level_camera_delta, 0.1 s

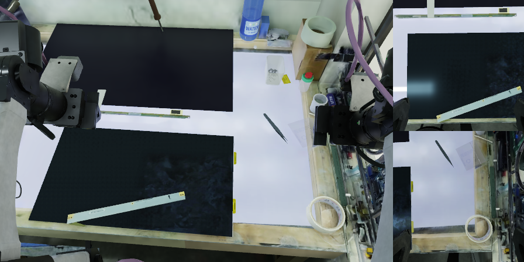R 277 501 328, 3 88 47, 100 1 -9, 90. L -246 510 375, 7 89 45, 100 -3 -9, 90. Camera 804, 0 84 55, 100 0 0

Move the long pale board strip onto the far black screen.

L503509496499506502500
